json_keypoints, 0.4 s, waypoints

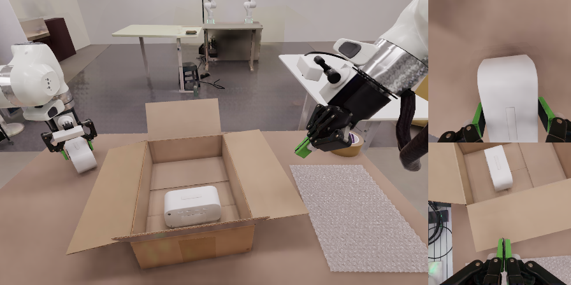R 366 -223 221, 5 50 -87, 99 -11 0, 0. L 595 419 44, 0 0 -100, -64 77 0, 71. Camera 4 -42 501, 81 1 -58, 0 -100 -1
{"right": {"points": [360.0, -283.1, 324.8, 356.2, -222.3, 220.9, 376.4, -224.5, 220.9]}, "left": {"points": [595.4, 418.0, 164.3, 566.3, 453.3, 44.5, 624.6, 383.8, 44.2]}}

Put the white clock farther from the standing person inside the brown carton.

{"right": {"points": [359.8, -283.0, 324.7, 356.0, -222.1, 220.9, 376.3, -224.2, 220.9]}, "left": {"points": [595.4, 417.7, 164.4, 582.2, 433.6, 44.5, 608.2, 402.6, 44.4]}}
